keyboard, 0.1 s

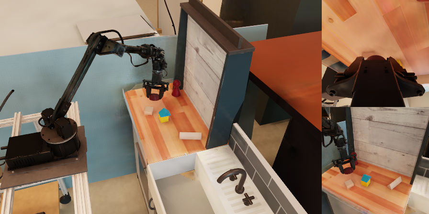R -23 647 827, -8 92 -37, 97 -1 -23, 39. Camera 701, 0 65 76, 100 0 0

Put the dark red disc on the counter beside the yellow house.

> d12 f4 s2 i3 e1 l1 x39
